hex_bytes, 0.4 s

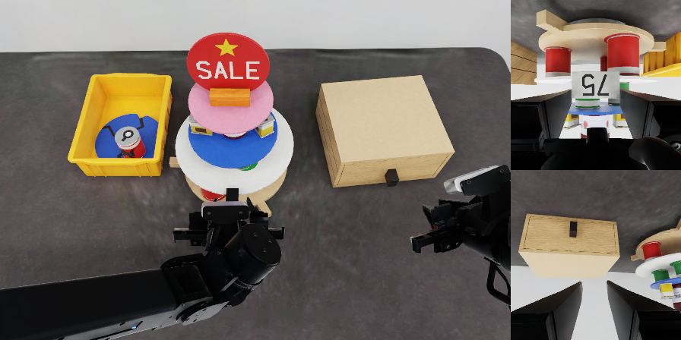R 260 530 250, -21 71 67, -96 -2 -27, 24. L -44 617 300, 0 43 90, -100 0 0, 49. Camera 734, -1 86 51, 100 1 0

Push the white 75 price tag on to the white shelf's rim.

8047F280181E8087F7B8E800800800800800800EBC
